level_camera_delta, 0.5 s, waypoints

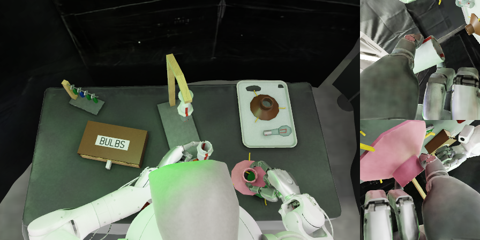R 255 1034 231, -62 73 27, -31 8 -95, 49, tips -53 -66 200, -51 -128 200, -26 -78 97, -6 -80 91, 13 -86 81. L 87 1015 303, 98 18 8, -11 16 98, 40, tips -48 73 196, -48 124 197, -25 79 97, -4 81 92, 15 86 82. Camera 1169, 0 92 40, 100 0 0

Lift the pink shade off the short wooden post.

R424547500496489513485t500501500m500500500l500500500 L500500500500500500487t500500500i500500500l500500500
